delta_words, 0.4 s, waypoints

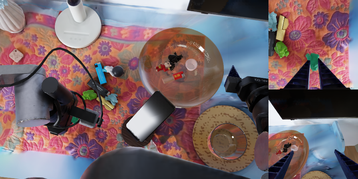R 303 651 223, 9 59 80, 99 2 -12, 103. L -191 831 128, 13 99 -5, -29 -1 -96, 21. Camera 878, 0 97 26, 100 0 0

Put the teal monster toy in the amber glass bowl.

L right 3 up 25 away 4 tipaway 1 close 21
